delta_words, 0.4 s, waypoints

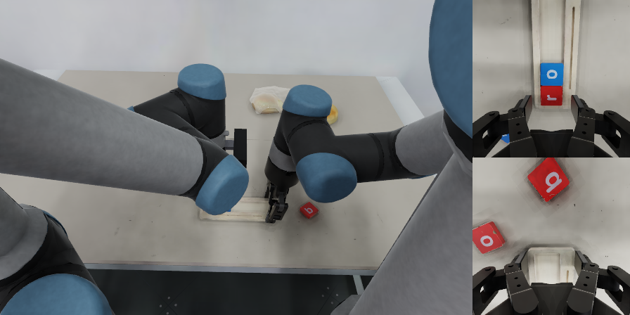R 85 574 434, -13 99 0, -3 0 -100, 58. L -53 547 444, -1 100 -1, -2 -1 -100, 50. Camera 593, 1 70 72, 100 -1 0

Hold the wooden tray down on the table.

R right 1 down 1 near 1 tipright 1 close 10 L right 1 down 15 close 1
